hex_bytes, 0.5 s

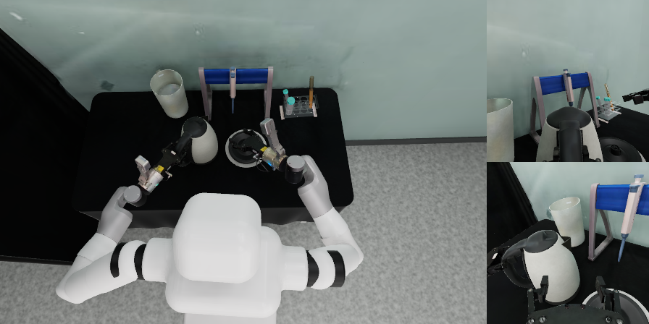R -21 982 491, -73 27 63, 68 26 68, 69. L -247 1020 470, 58 1 82, 82 -1 -58, 34. Camera 1210, -1 93 37, 100 1 0

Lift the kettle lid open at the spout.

83E70582F8977E28750007A07FF804800800800FFF
